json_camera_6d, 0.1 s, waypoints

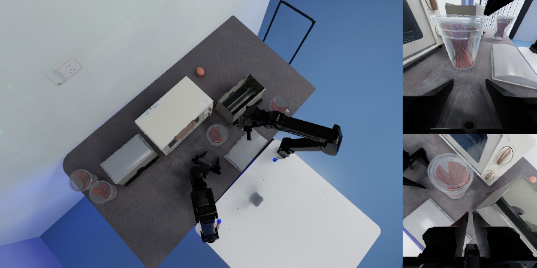R 193 -48 1235, -55 8 83, -1 -100 9, 10. L 57 123 1302, 43 -68 59, 89 43 -15, 72. Camera 1314, 0 -26 -96
{"right": {"position": [0.193, -0.048, 1.235], "rotation": [-0.833, -0.040, -0.551, -0.013, -0.996, 0.091], "gripper": 0.010}, "left": {"position": [0.057, 0.123, 1.302], "rotation": [0.157, -0.592, -0.790, 0.889, 0.433, -0.147], "gripper": 0.072}}

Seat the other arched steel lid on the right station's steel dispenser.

{"right": {"position": [0.233, -0.053, 1.257], "rotation": [-0.804, 0.160, -0.572, -0.201, -0.980, 0.008], "gripper": 0.000}, "left": {"position": [0.077, 0.140, 1.287], "rotation": [0.157, -0.569, -0.807, 0.896, 0.425, -0.126], "gripper": 0.035}}
